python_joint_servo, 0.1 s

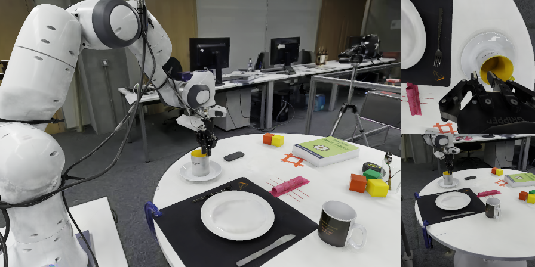R joints 23 30 2 -109 -2 139 15, 575 266 111, 1 0 -100, -18 98 0, 30. Camera 126 -581 577, 42 83 -37, 89 -46 -4
arm.servo_j([0.405, 0.517, 0.032, -1.897, -0.029, 2.423, 0.261])
arm.gripper.move(0.030)

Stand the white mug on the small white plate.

arm.servo_j([0.401, 0.422, 0.036, -1.902, -0.022, 2.320, 0.254])
